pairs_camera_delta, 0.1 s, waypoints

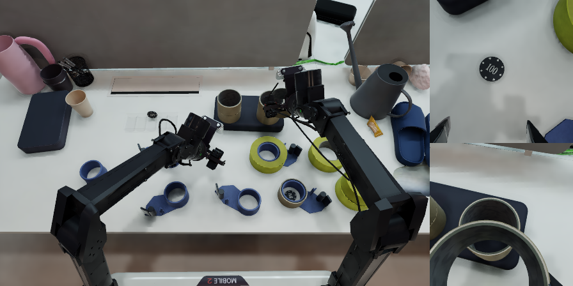R 208 -128 813, -13 -26 96, 98 -18 8, 85. L -25 28 844, 30 7 95, 84 46 -30, 61. Camera 849, -2 -51 -86

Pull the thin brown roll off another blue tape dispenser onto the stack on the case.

R: position x=-7 y=-25 z=+24 rotation rx=+0.1 ry=-0.2 rz=-0.1 grip=-14 | L: position x=+13 y=+0 z=+41 rotation rx=+0.3 ry=+0.2 rz=+0.2 grip=+1
